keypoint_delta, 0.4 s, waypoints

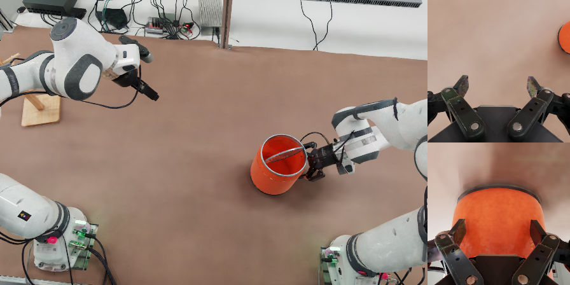R 353 1056 417, -69 72 -7, 10 0 -100, 84. L -201 778 571, 35 92 18, 74 -15 -66, 84. Camera 1124, 2 90 45, 100 -2 0

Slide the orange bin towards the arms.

R459502495496499494500498495 L530530460509492497526490515
